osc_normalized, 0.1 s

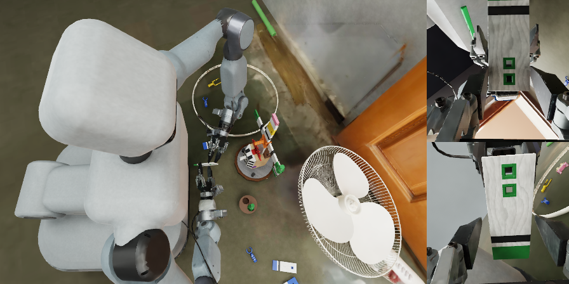R 128 136 212, -5 100 4, 62 6 -78, 57. L 163 144 239, -37 -85 -37, 62 7 -78, 41. Camera 159 -190 1290, 1 38 -93, 100 -3 0

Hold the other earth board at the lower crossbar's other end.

[0.000, 0.000, -0.004, 0.000, 0.000, 0.000, -0.15, 0.000, 0.000, 0.000, 0.000, 0.000, 0.000, 0.99]
